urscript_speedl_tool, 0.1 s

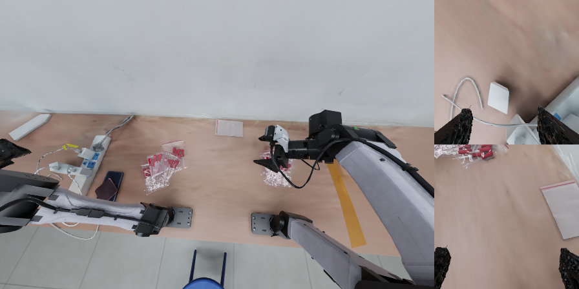R 151 410 168, -74 62 25, 33 1 95, 93. L -712 401 142, -35 87 33, 69 0 73, 55. Camera 573, -1 91 42, 100 1 0

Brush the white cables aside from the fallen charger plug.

speedl(in_tool([0.000, 0.000, 0.000, 0.00, 0.00, 0.00]), a=5) # right
rq_move(0) # right
speedl(in_tool([-0.042, -0.022, 0.129, 0.09, -0.32, -0.20]), a=5) # left
rq_move(107) # left
